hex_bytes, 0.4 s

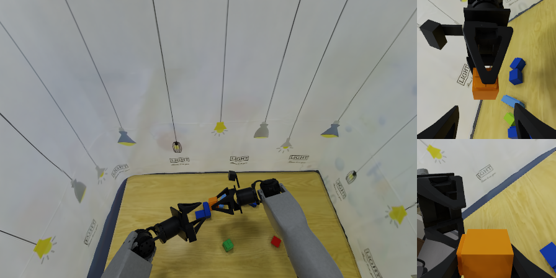R 28 732 302, -96 21 -16, 2 67 74, 42. L -23 717 268, 81 23 54, 25 69 -68, 54. Base. Camera 931, 1 77 64, 100 -1 0

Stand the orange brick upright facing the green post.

7F87FB85984281587FFFF800800800800800800640800800800
